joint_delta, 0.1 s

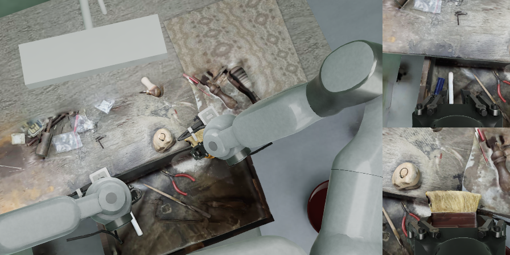R joints 39 63 -118 109 142 -7 35, 392 -133 38, 18 4 -98, 35 -94 3, 88. L joints -5 -42 76 -122 -139 -8 -74, 297 136 73, 16 5 -99, 26 -97 0, 28. Camera 118 -10 1330, 25 -6 -97, -24 -97 0

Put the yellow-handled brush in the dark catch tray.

R482487498535516552526459 L500500500500500500500501
